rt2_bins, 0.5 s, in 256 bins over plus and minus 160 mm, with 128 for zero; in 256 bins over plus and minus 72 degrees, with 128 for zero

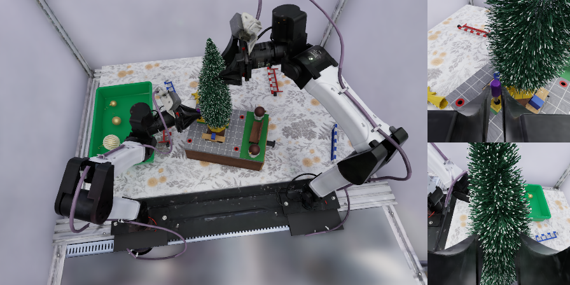R 272 4 419, 2 99 -12, 99 0 14, 33. L 308 66 196, 37 -93 -1, -93 -37 1, 12. Camera -167 44 881, 46 -3 -89, -11 -99 -2

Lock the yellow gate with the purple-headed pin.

0 128 128 128 128 128 128 255 129 127 121 129 131 128 255
